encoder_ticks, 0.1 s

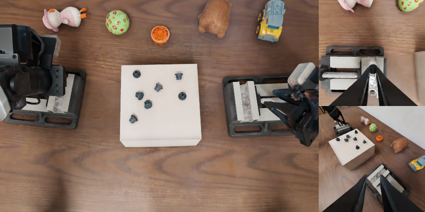R joints -17 77 57 -45 -47 -57, 313 -216 203, 49 62 -61, 78 -63 0, 27. L joints 1 99 63 -30 5 5, 390 255 88, 40 -5 -91, -5 -100 3, 15. Camera 151 -2 712, 27 1 -96, 3 -100 -1
1854,2924,2693,1540,1509,1400,27,2065,3174,2763,1701,2100,2101,15

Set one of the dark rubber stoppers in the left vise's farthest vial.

1854,2924,2693,1540,1509,1400,27,2066,3176,2754,1715,2102,2106,11
